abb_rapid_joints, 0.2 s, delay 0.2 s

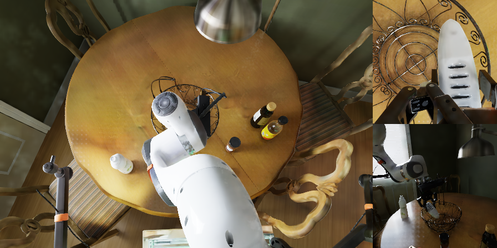R joints -2 0 15 -140 -18 144 -61, 488 81 171, 11 -19 -98, -99 2 -12, 54. Camera 220 91 1004, 33 0 -94, -2 -100 0
MoveAbsJ [-2.1,0.3,15.1,-140.5,-18.3,143.8,-60.8], vmax, fine, tool0;
g_MoveTo 54.4;

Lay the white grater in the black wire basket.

MoveAbsJ [-1.1,14.7,12.9,-132.9,-41.5,146.6,-70.9], vmax, fine, tool0;
g_MoveTo 14.8;
